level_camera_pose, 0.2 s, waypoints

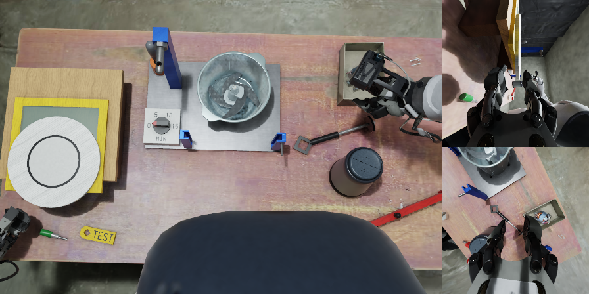R 301 859 265, -49 82 29, 52 0 86, 37. L -460 945 14, 47 9 88, 8 -100 6, 30. Camera 1067, 0 98 17, 100 0 0
R575715316451582529552500586037 L385736253547509588508400506030

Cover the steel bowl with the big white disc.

R575715316451582529552500586038 L387736252545504589505400503030
